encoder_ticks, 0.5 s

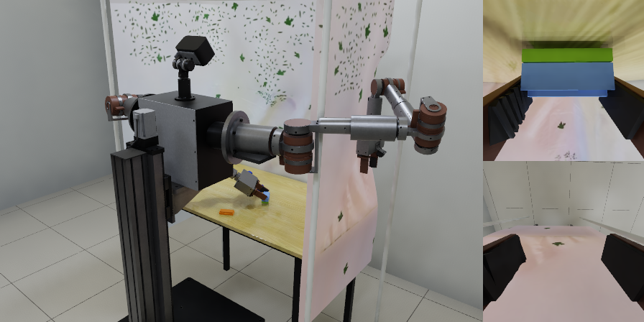R joints 4 13 22 -109 101 114 136, 348 -520 333, -2 -2 -100, -100 -2 2, 72. L joints -86 -107 121 -105 -8 54 -154, 437 7 40, 42 -74 -52, 87 50 -1, 64. Camera -1036 -1082 874, 72 60 -34, 64 -77 0
2089,2195,2293,809,3195,3341,3592,72,1071,836,3422,853,1954,2661,298,64

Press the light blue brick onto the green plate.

2089,2195,2293,809,3195,3341,3592,71,1060,838,3423,869,1950,2670,300,53
